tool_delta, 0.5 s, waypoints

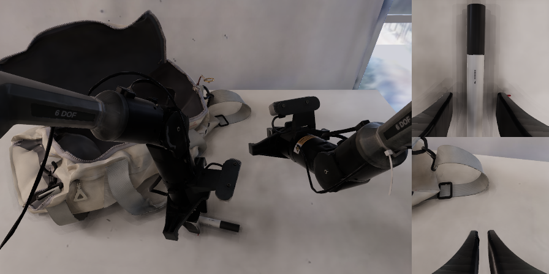R 143 396 475, -23 42 88, 97 -1 26, 8. L -22 457 303, 20 98 -3, -29 3 -96, 39. Camera 471, -1 65 76, 100 1 0

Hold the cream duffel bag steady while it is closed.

R500500500500500500499 L499499502500499500461
